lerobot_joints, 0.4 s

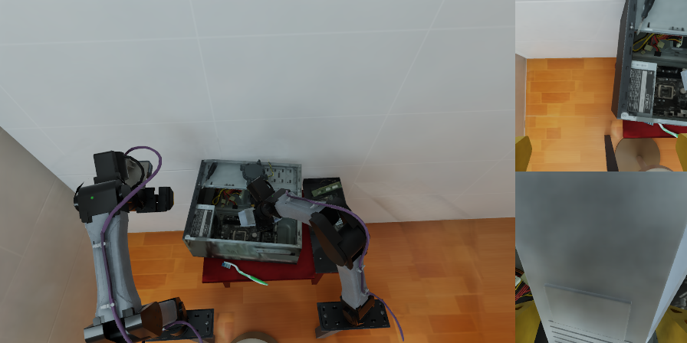R joints 38 116 74 -26 -3 115, 349 10 134, 27 27 -93, -93 -18 -32, 68. L joints 12 76 98 -83 7 11, 274 308 428, 48 -2 -88, -1 -100 2, 93. Camera -118 16 1108, 57 -1 -82, -5 -100 -2
{"right_j1.pos": 37.5, "right_j2.pos": 115.9, "right_j3.pos": 73.9, "right_j4.pos": -26.1, "right_j5.pos": -3.0, "right_j6.pos": 115.1, "right_grip.pos": 73, "left_j1.pos": 12.0, "left_j2.pos": 76.3, "left_j3.pos": 97.8, "left_j4.pos": -83.3, "left_j5.pos": 6.9, "left_j6.pos": 10.9, "left_grip.pos": 100}

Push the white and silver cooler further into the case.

{"right_j1.pos": 34.7, "right_j2.pos": 121.3, "right_j3.pos": 65.5, "right_j4.pos": -3.1, "right_j5.pos": -4.9, "right_j6.pos": 113.7, "right_grip.pos": 53, "left_j1.pos": 12.0, "left_j2.pos": 76.3, "left_j3.pos": 97.8, "left_j4.pos": -83.3, "left_j5.pos": 6.9, "left_j6.pos": 10.9, "left_grip.pos": 100}
